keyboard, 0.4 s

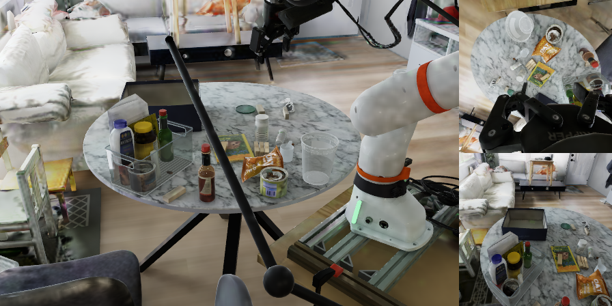R 114 345 1140, -3 95 30, -78 17 -61, 88. Camera 751, 0 49 87, 100 1 0

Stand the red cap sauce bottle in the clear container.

> a29 f25 s11 k2 q4 l1 x32
